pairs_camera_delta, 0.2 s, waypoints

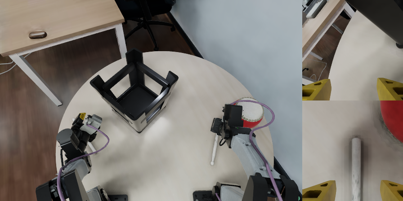R 316 116 870, 17 1 99, 95 25 -17, 44. L -269 77 854, 7 -68 73, 78 49 39, 45. Camera 889, -2 -50 -87

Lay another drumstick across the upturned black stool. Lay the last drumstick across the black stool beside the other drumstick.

R: position x=+2 y=+1 z=+1 rotation rx=+0.1 ry=+0.6 rz=+0.5 grip=-1 | L: position x=-29 y=-4 z=+8 rotation rx=-7.6 ry=+2.6 rz=-19.3 grip=-3
